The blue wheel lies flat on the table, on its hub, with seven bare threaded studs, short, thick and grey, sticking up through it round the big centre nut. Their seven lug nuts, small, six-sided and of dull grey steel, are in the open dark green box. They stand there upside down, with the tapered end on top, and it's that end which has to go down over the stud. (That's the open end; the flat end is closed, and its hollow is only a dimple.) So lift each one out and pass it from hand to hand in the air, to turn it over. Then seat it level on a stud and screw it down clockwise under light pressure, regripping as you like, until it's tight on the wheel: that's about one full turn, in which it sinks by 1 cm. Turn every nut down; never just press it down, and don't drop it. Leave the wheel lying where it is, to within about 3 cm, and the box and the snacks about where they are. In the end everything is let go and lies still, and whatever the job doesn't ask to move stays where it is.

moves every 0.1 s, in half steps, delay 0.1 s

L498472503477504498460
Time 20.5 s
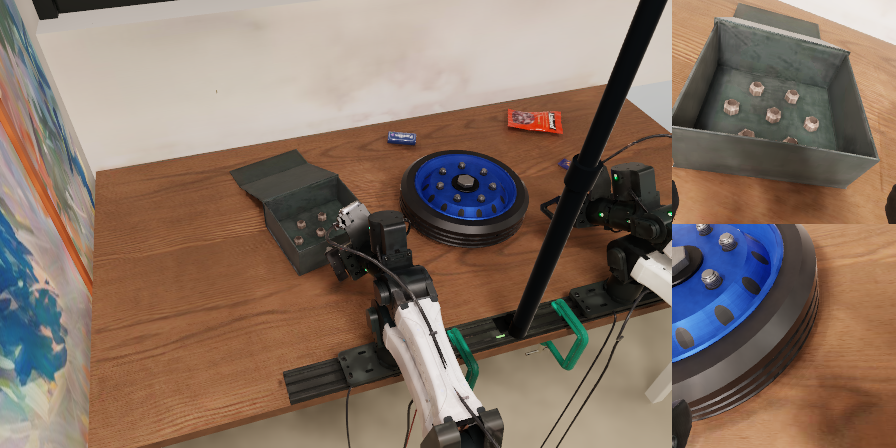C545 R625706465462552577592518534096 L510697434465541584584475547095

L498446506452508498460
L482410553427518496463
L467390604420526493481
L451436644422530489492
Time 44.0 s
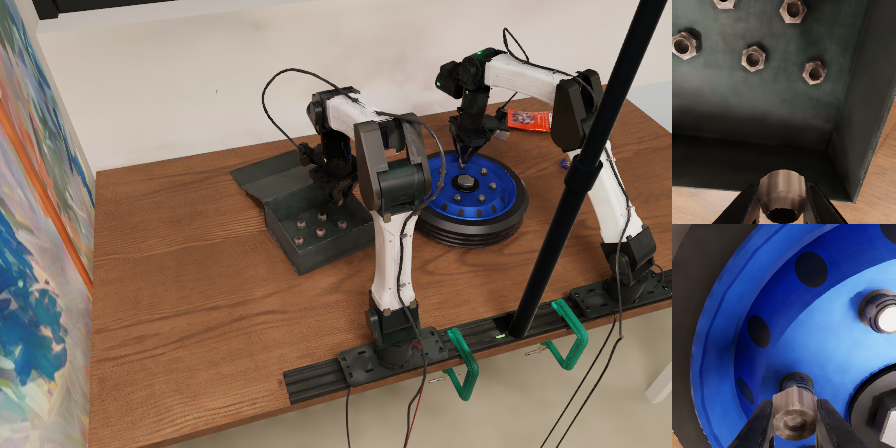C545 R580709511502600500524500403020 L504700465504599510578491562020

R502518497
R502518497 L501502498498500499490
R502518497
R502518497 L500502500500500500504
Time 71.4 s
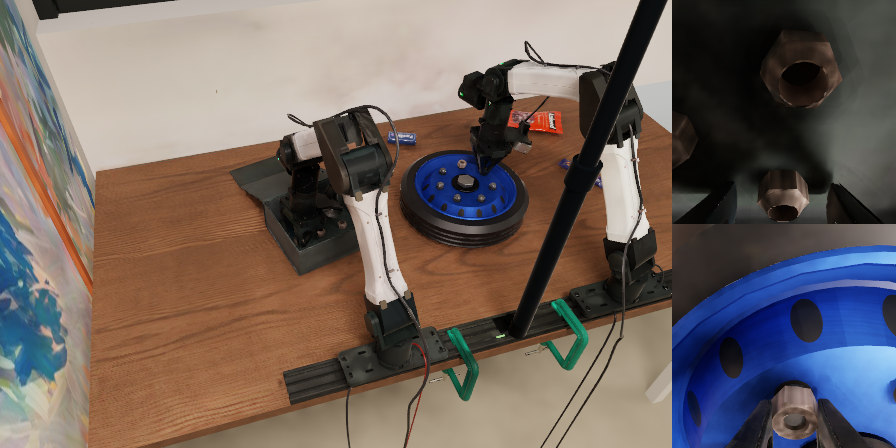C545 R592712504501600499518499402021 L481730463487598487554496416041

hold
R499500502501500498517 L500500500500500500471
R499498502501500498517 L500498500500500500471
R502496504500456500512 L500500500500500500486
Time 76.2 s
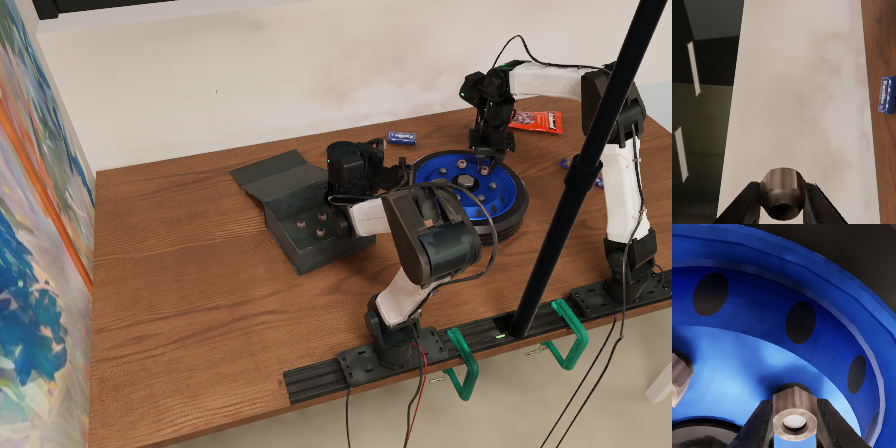C545 R592712502500600501598500478020 L528671474549503587503600495020

R501506506498576496500 L550532474500538503500
R502506504498540496500 L524524480497520500500
R502506504498522496500 L515522486497512500500
R500506503498514496500 L510522490496508499500
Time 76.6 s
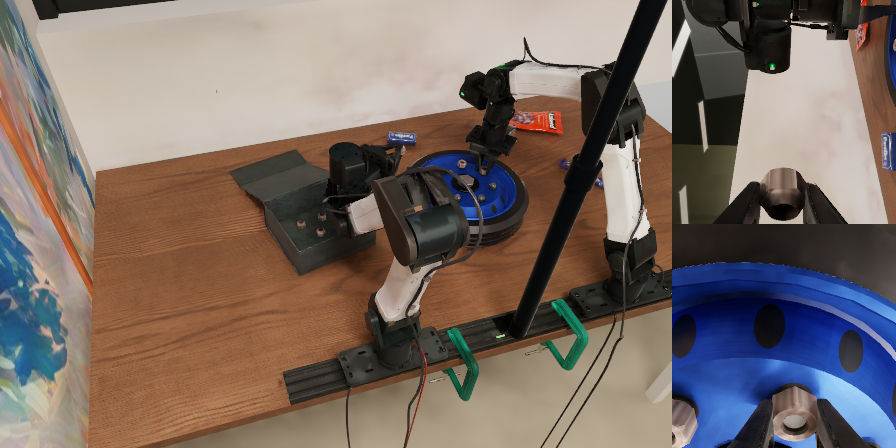C545 R592712503500600501584500445020 L535673471565501576500600498020

R500506503498512496500 L507522493496506499500
R502506504498508496500 L505520493
R501506506 L505516493
R500506503 L503510495
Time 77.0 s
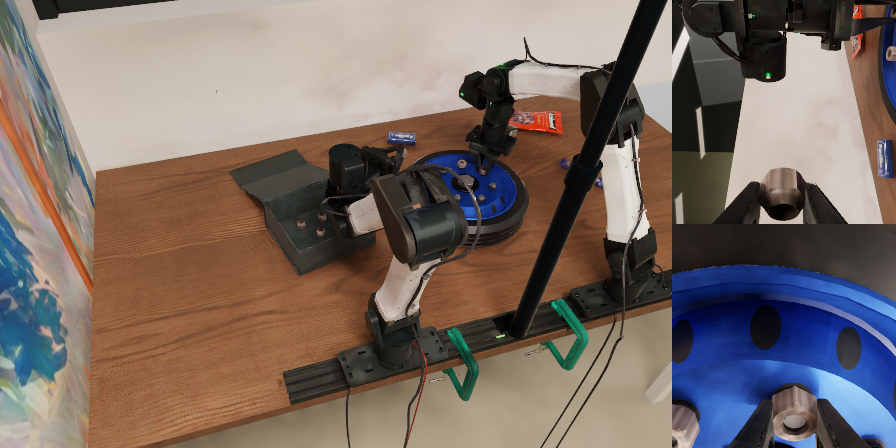C545 R592712503501600500581499441020 L536674471567502574500600497020

R500506503 L501506498
R500506503
R502506504
R500506503
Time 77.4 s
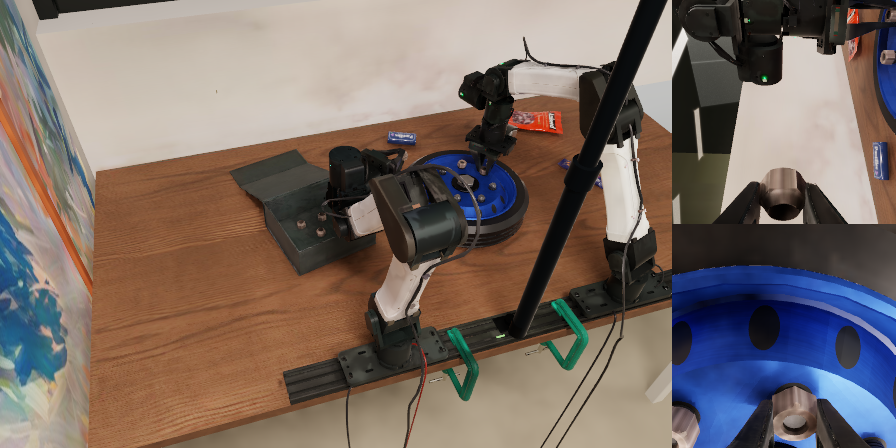C545 R592712503501600499580498440020 L536675470567502574501600497020

R500504503
R500500503503500500533 L512500496500502500500
R502494501503500500533 L524500490502506501500
R500468500513492516517 L546498483502514501500
R497442500523486533500 L560492476504518501500
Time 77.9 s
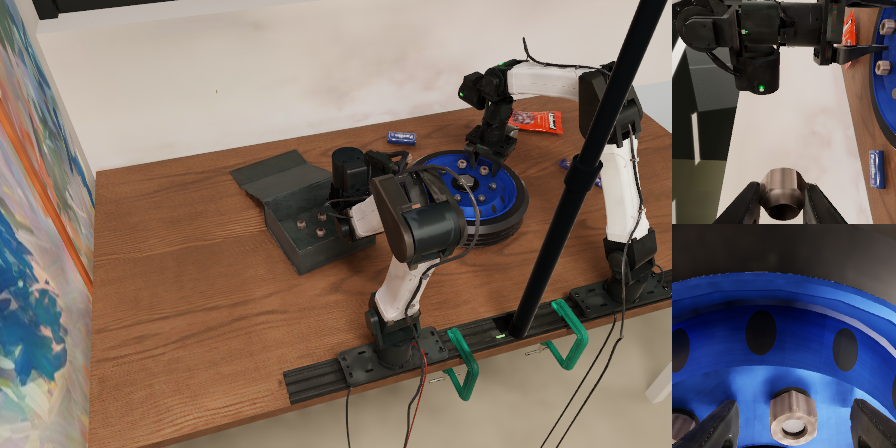C545 R592712504502600500578499438052 L539677469570503572501600495020

R494412481541466560500 L572486474506522502500
R485386462556446583500 L574486474504524501500
R470390431567422586500 L574486478504524501500
R462412405573406578500 L573490480503524500500
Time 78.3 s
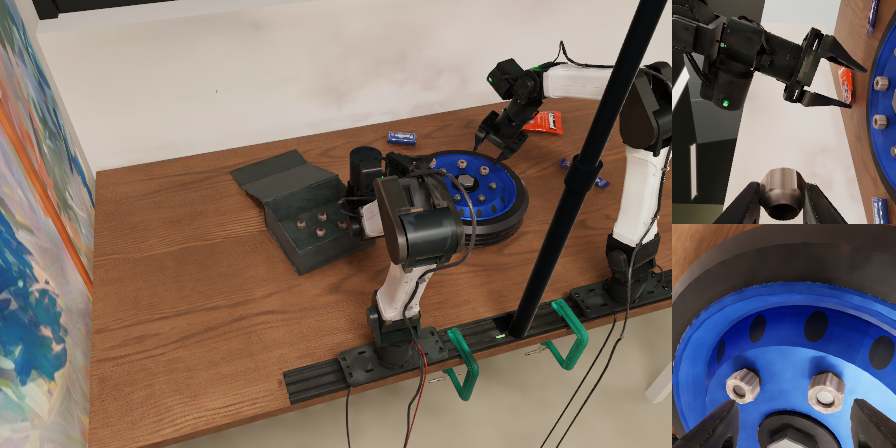C545 R591700506469591528577541450052 L552676465580502561500600496020

R452440384577396564500 L562490485503522500500
R451452375583392556500 L550490491501518498500
R450454372593392548500 L533490499500512500500
R454454370599392543500 L522486503501508498500
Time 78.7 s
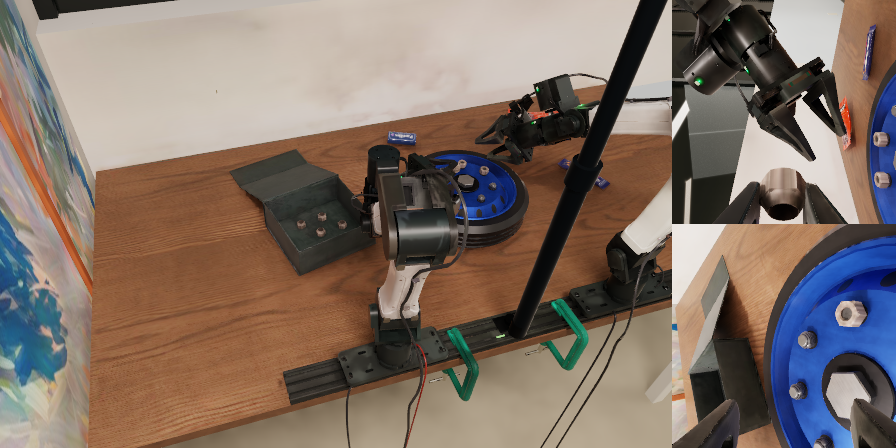C545 R585689496426554540562578510052 L563677462587502549500600496020

R458456368604394536500 L510484507
R464458367608398534500 L503482510
R467462369614400533500 L500480510
R471480370611402529500 L500480510503498500490
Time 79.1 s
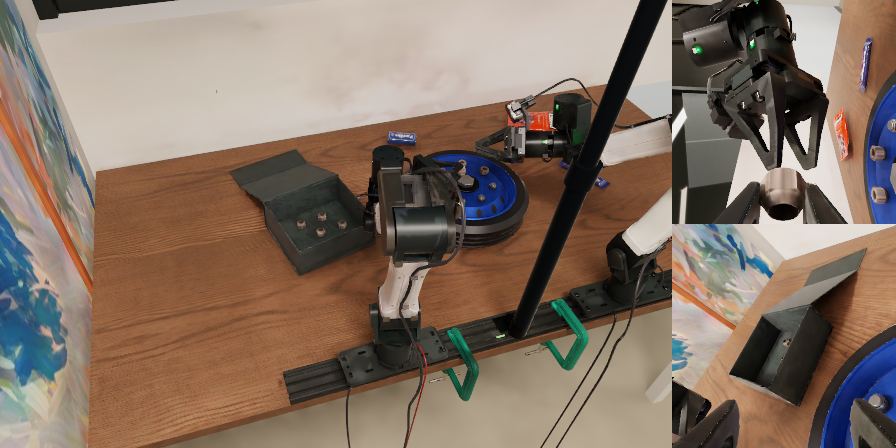C545 R578678483403515520525562574052 L565678461588503547500600495020

R478496382596414523500 L500480510503498500504
R484498391586426521500 L499480512
R493502412565444516500 L498482510
R498500430551456511500 L497488508
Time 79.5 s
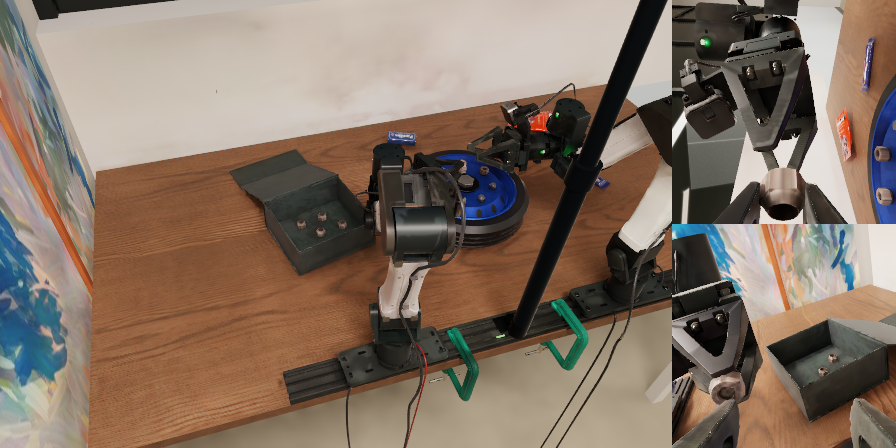C545 R574675471401499486486520597052 L565676462589502546500600496020

R501500450534470507500 L498492503
R502496462527478507500 L499494502
R502496472521484505500 L499494502
R501496474518488505500 L499494502
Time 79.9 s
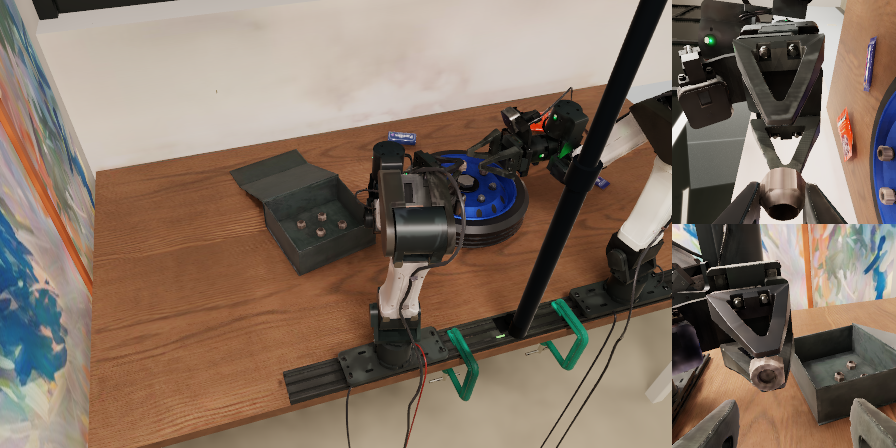C545 R574676467403499475475509596052 L565676462589502546500600496020

R502496477517490504500
R502496477514490505500
R501498481512492504500
R502498487508494503500
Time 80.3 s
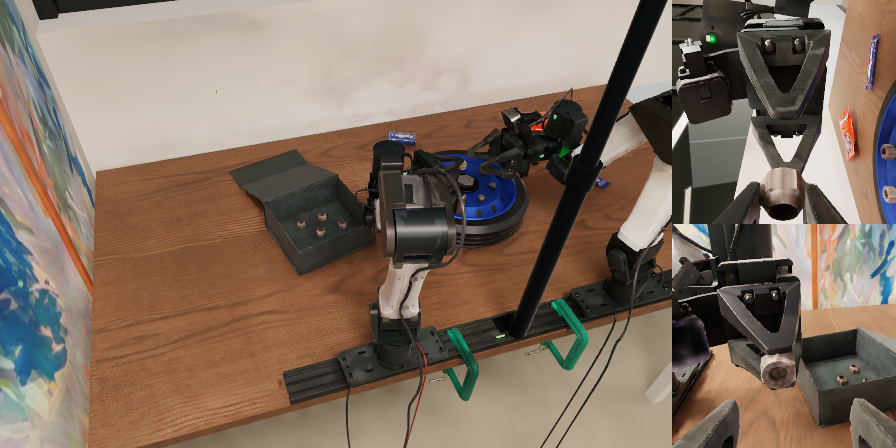C545 R574675465404499472472504596052 L565675462588502547500600497020

R501500491
R502502494
R502502497
hold
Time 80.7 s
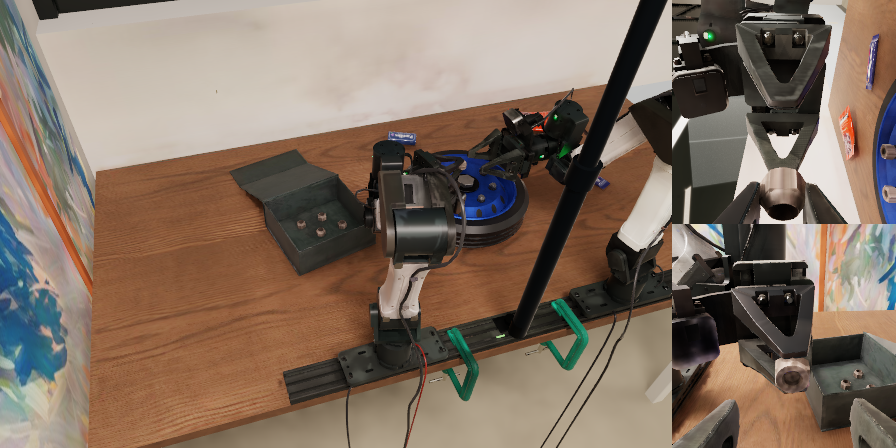C545 R574675464405499469469500595052 L565675462588502547500600496020

R501504498
R501504498
hold
hold
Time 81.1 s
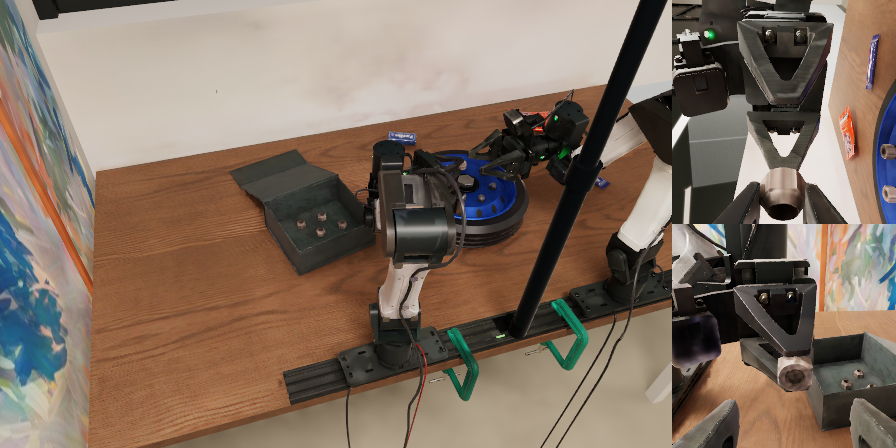C545 R574675463405499469469500595052 L565675462588502547500600496020

hold
hold
R484500499
R467502494
R459502496
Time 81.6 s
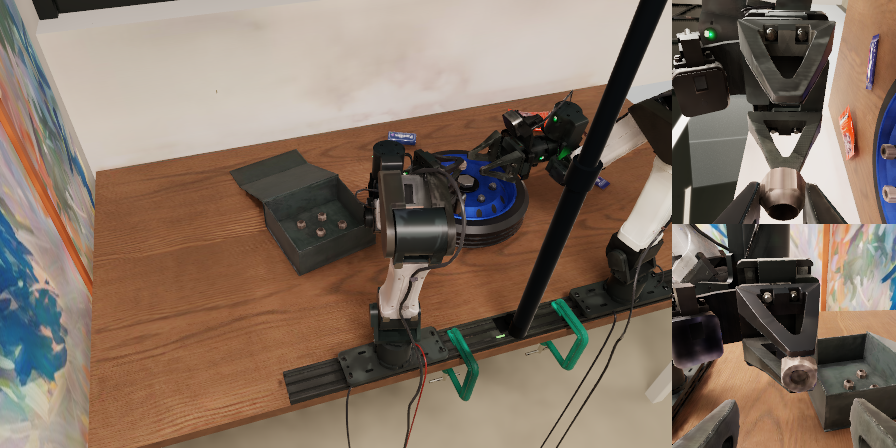C545 R573675462405499468468501595052 L565675462588502547500600496020

R460496501504506501500
R468494511504508501500
R472488515509508504500
R481482516511506505500
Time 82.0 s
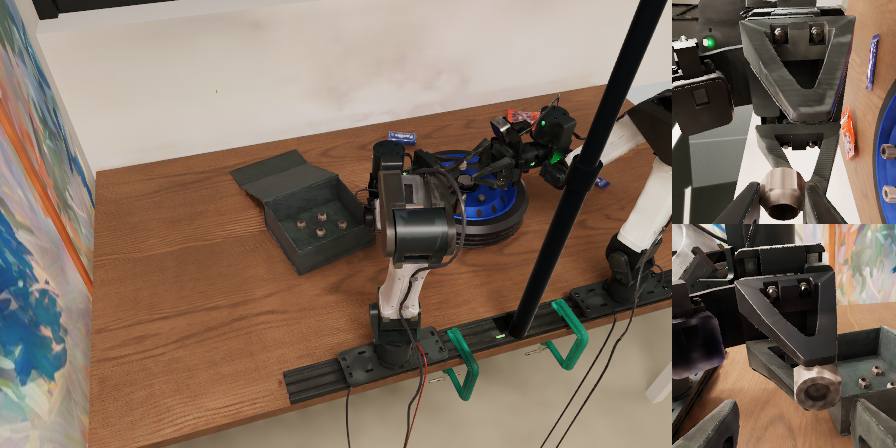C545 R568677459405500467468505594052 L565675462588502547500600496020

R487486515507504505500
R490488515507504505500
R490488515505504503500
R491490513
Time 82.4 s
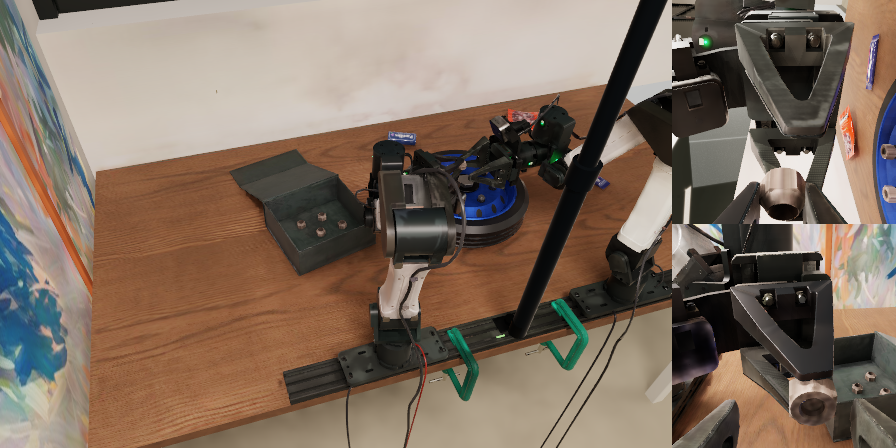C545 R567677460405500469469502595052 L565675462588502547500600496020

R492490514
R494494513
R495498507
R498500503
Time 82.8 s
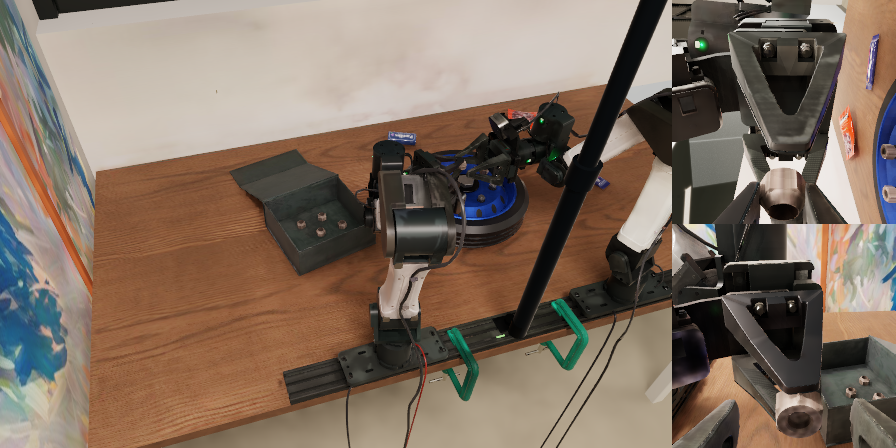C545 R566675461405499470470501595052 L565675462588502547500600496020

hold
hold
hold
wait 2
R500500500500498500462
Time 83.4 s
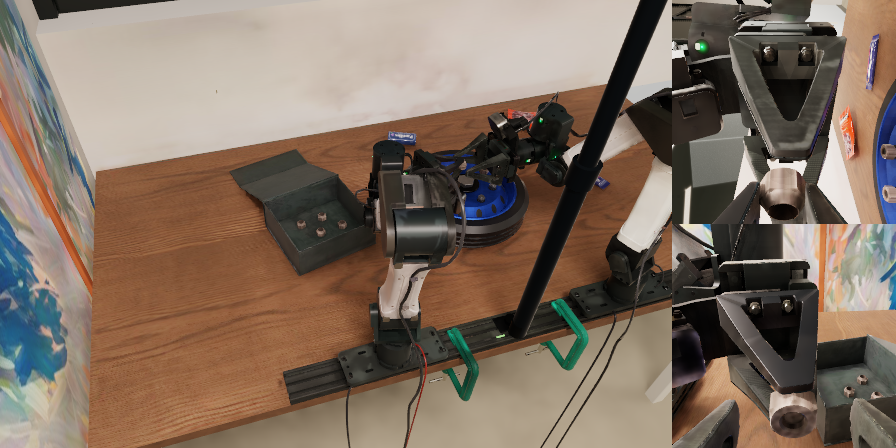C545 R566676461405499470470501595052 L565675462588502547500600496020

R500500500500498500462
R500500500500500500482
R500500500500500500494
R502500501500500500494
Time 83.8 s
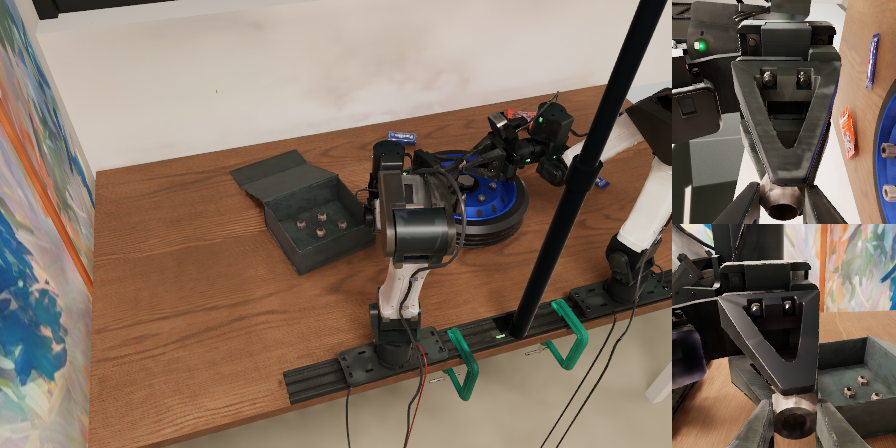C545 R566675461405499470470501595020 L565675463588502547500600496020

R500500500500500500494
R503500502500500500504 L491500496502498501520
R506500502 L483500493502494501520
R524506514507518497500 L464506492481482489511
R542510527513534495500 L446520494454468478500
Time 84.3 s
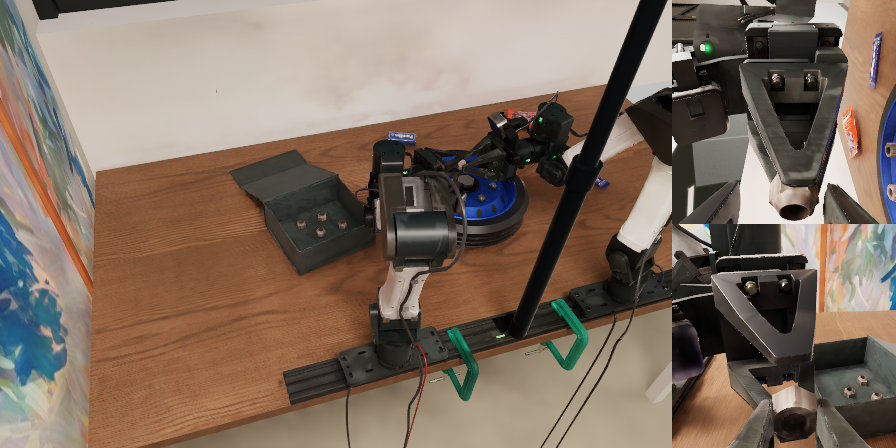C545 R566676461405500470470502595020 L565674462588501548500600497038

R567520554547562479500 L427534500421452457500
R578528574580580463500 L419540507398442441500
R580522588616564439500 L415552516386434423500
R581528601626546415500 L412554521384428414500
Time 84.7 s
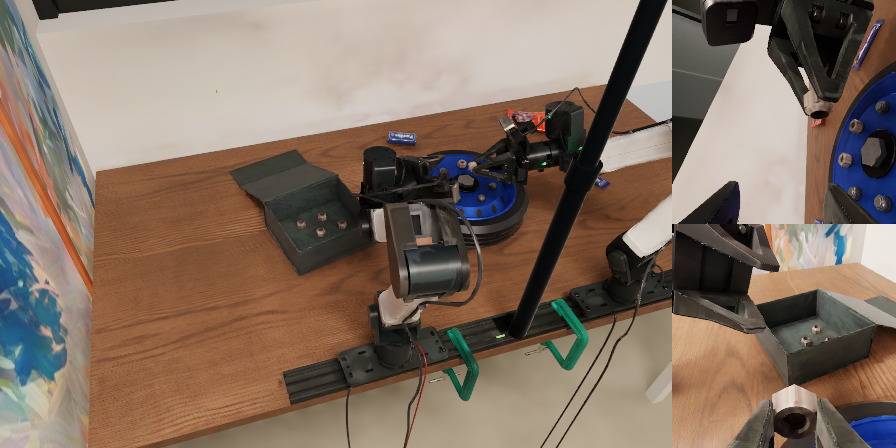C545 R575682467402521498497497600020 L555676461576507565523590463038

R579524611618512394500 L409558522387424406500
R577512613608486380500 L406556522390418403500
R571514604586456377500 L404548523398414402500
R570530593561438374500 L403534527407408403500
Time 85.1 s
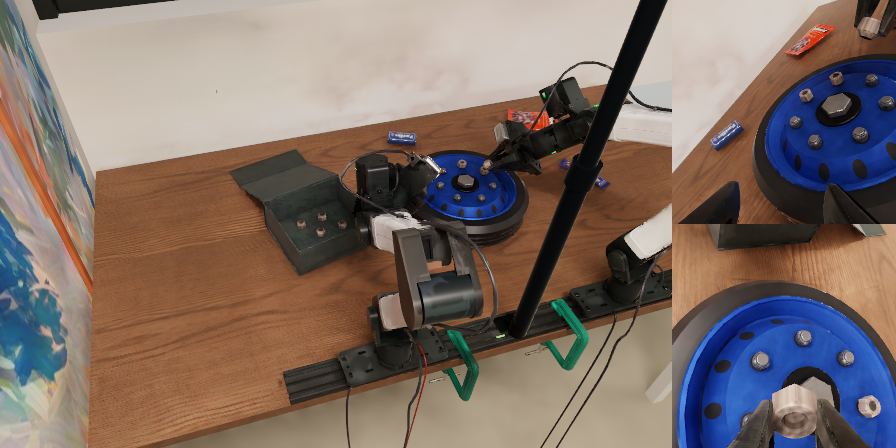C545 R587688479429568520487460591020 L543685463554526580571536440038

R556542573535416380500 L400524528416402404500
R543546557516402387500 L401528526419396407500
R526550540505410413500 L400534525421390408500
R515552528499424436500 L398540524423386412500
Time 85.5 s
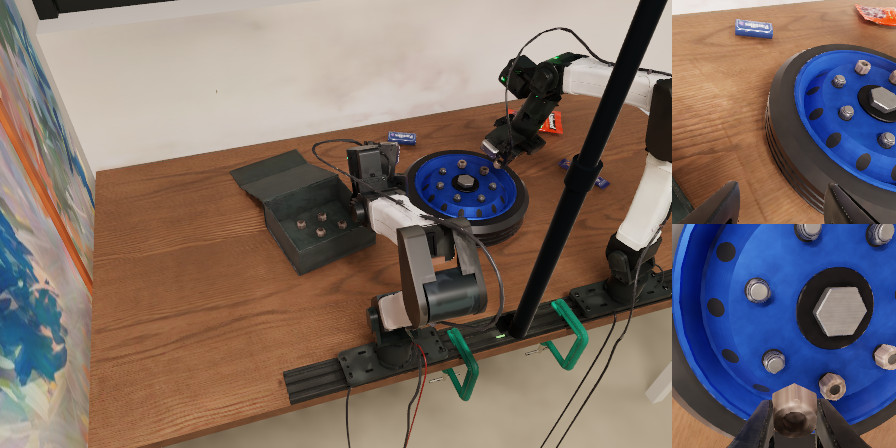C545 R596695488478597506431480570020 L531690465531549581594474480038

R510544514496450461500 L396540523428378418500
R504536508494470477500 L396540523430372426500
R502520504497486490500 L396542520433364436500
R502508501498494496500 L391542519436358445500
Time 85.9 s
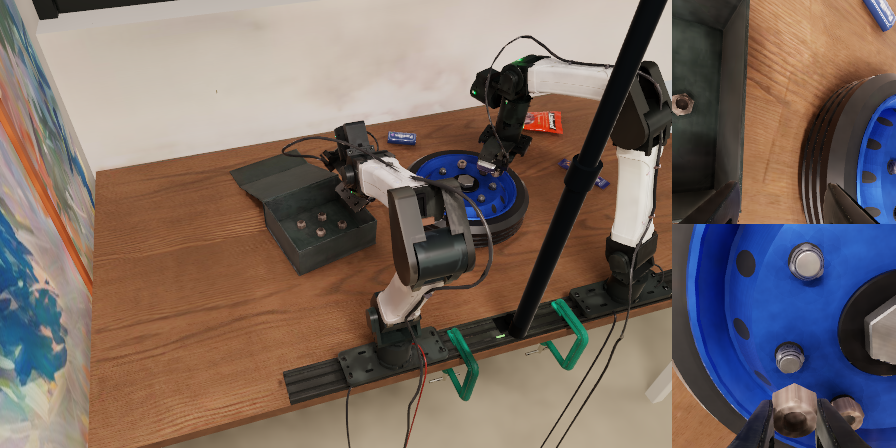C545 R597703490500600499413500550020 L518695468512575565568447550038

L391546516439352458500
L390552514441348469500
L401570509440350488500
L411588506437352500500
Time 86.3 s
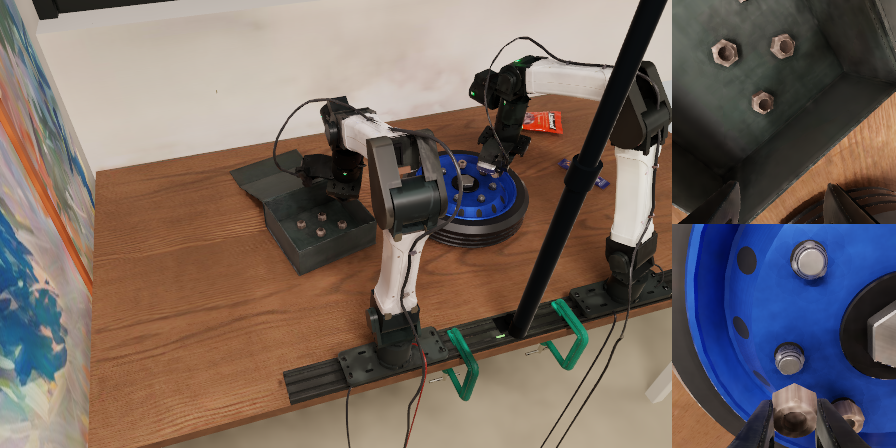C545 R597703490500600498413501549020 L505701471495595532505468595038

L434604500447394507500
L453612497460434509500
L471590485472466505500
L480568486478482504500
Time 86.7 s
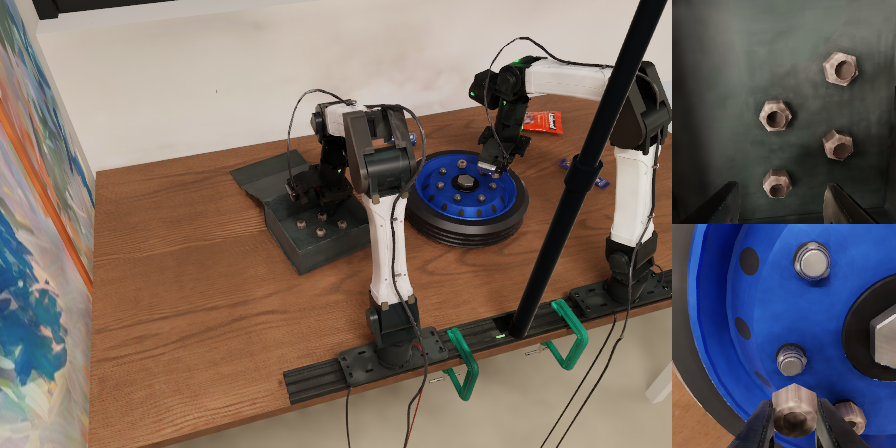C545 R597703490501600498412502548020 L497716473487599499458495590038

L485542490486492502500
L487528491490496503500
L488522489490496503500
L490520490492496501500
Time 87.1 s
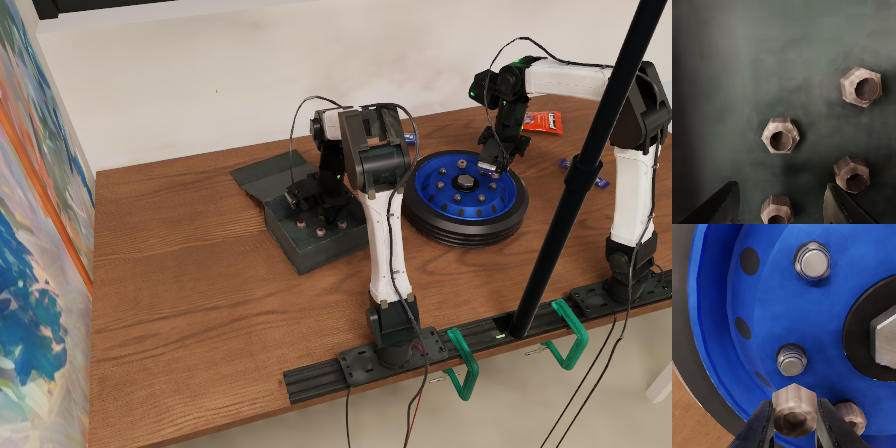C545 R597703490501600498412502548020 L496721472486599494454499589038

L490522490492498501500
L491524489492498501500
L492520487492498501500
L492512490
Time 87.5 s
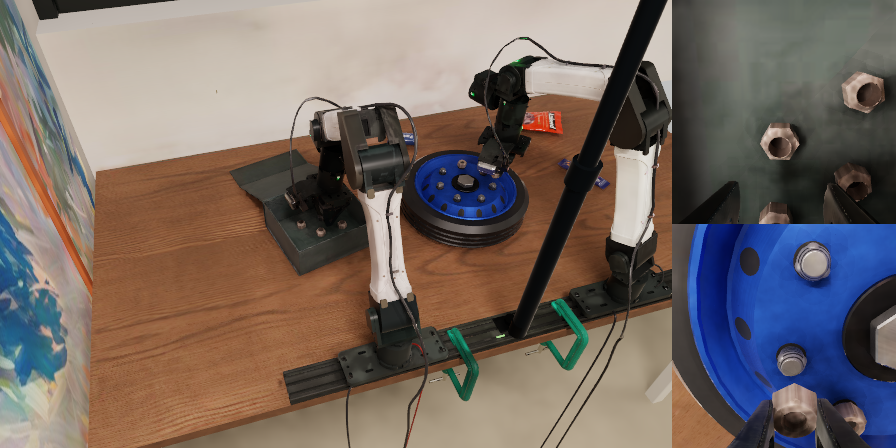C545 R597703490501600498412502548020 L496722472486599492453500588038

L496506492
L499504494
L501504496
L501504496
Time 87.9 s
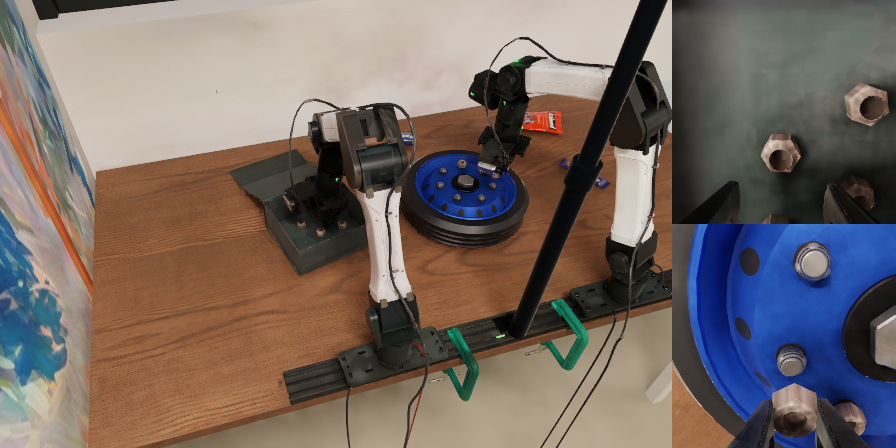C545 R597703490501600498412502548020 L495723471485598491453501588038

L501504496
L502502497
L502502497
L502502497
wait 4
R502514497 L501516496
R503526492 L502528494
R505536489 L499536494
R508540486 L494534501
R508534489 L495524504
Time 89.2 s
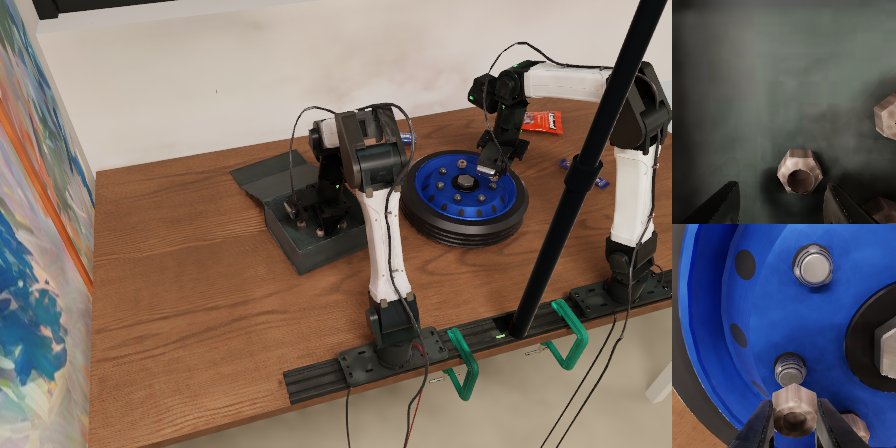C545 R597706490500600498412501548020 L495727469486598488452504588038

R508530489 L494516505
R508526489 L493510510
R509524487 L492506514
R508520489498546499500 L492504514
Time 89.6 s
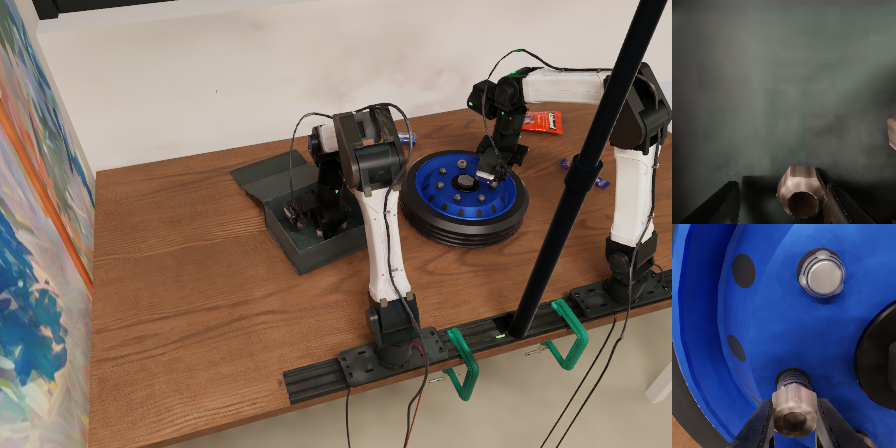C545 R597709490500600498412501548020 L495730469486598488452504588038

R511520488498592499500 L492500514
R511520488498630499500 L493496517506502502500
R510520490497650498500 L493496517506502502500
R510520490497660498500 L493496517506502502500
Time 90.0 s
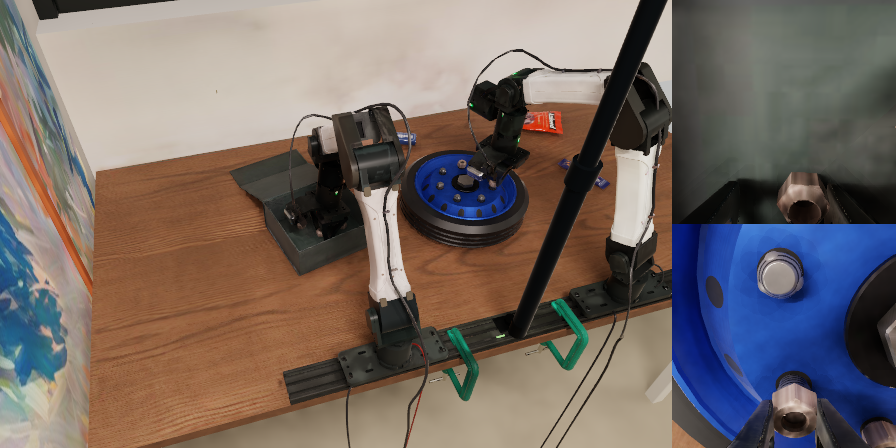C545 R597710489500600499436501577020 L495731468487598487452505588038

R507520490497666498500 L491496516506502502500
R509518491497668498500 L492494514506502502500
R506518492497668498500 L494494513
R507516493497670500500 L496494509
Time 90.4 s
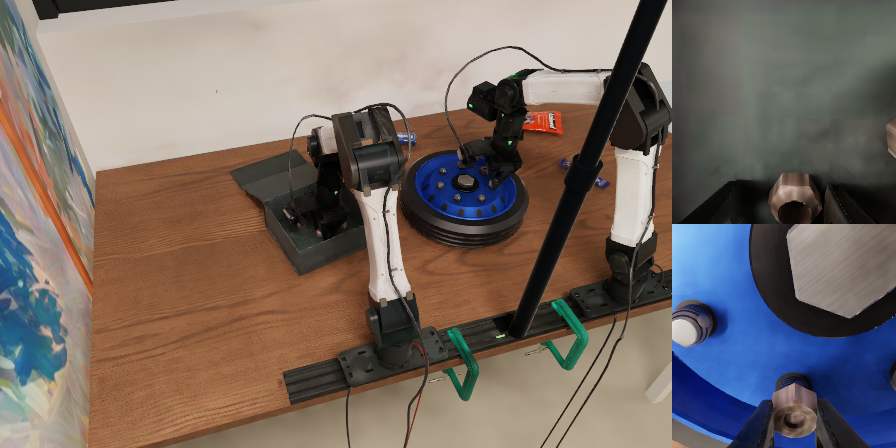C545 R596710488500600500507500600020 L494731469486598488452504588038

R507516493497670500500 L500494507
R507516493497670500500 L500494507
R506514495497670500500 L500496503
R506512495496670499500
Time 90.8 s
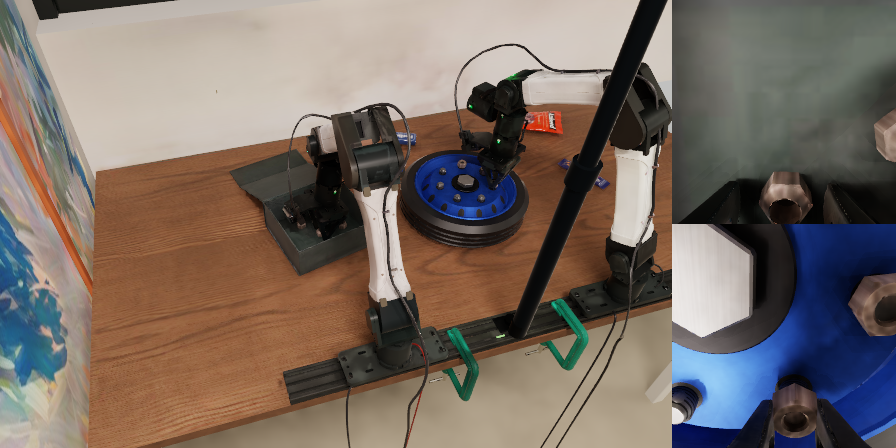C545 R595710488500600500576500565020 L494731470486598489452503588038

R505512496496670499500
R507512497498670499500
R507510497498672499500
R507508497498672499500
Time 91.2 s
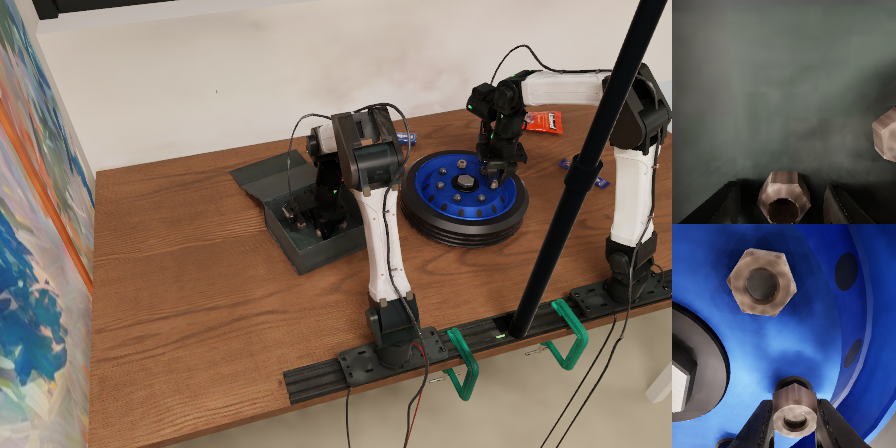C545 R594711489501600500600499492020 L494731470486598489453503588038

R507506497498672499500
R506504499498672499500
R504500501498670499500
R504500501498624499500
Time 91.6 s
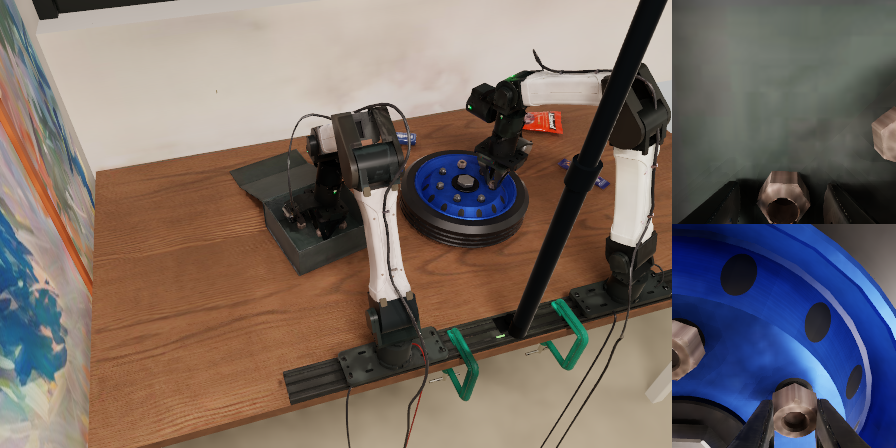C545 R594711490501600499563499422020 L494731470486598489453503588038

R503500502500578500500
R504498501500542500500
R504498501500526500500
R504498501500516500500
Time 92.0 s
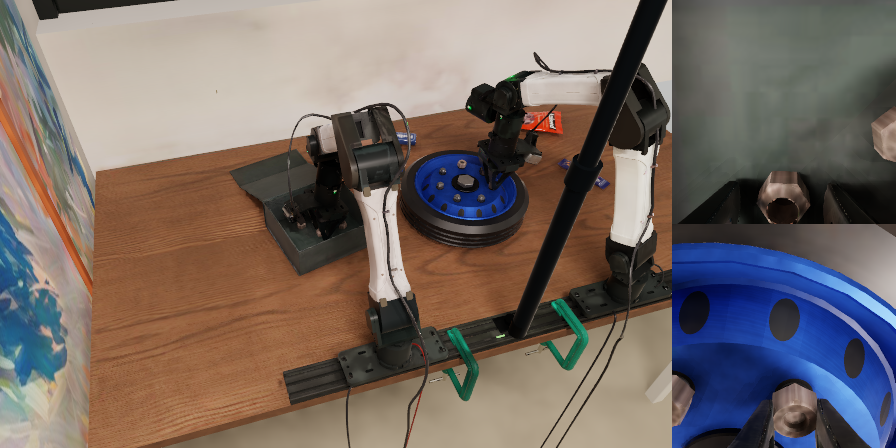C545 R595711490502600499530499405020 L494731470486598489453503588038

R504498501500512500500
R504498501500508500500
R503498500
hold
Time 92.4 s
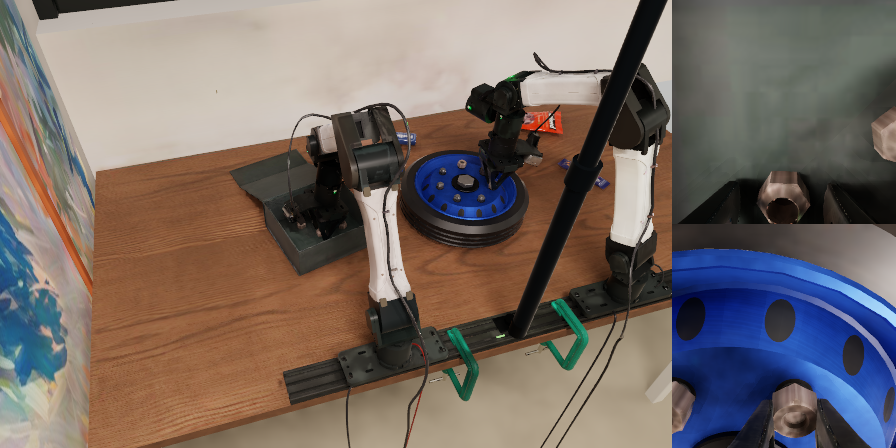C545 R595711490502600499524499403020 L494731470486598489453503588038

hold
hold
hold
R503498500500498500518 L500498500500500500474
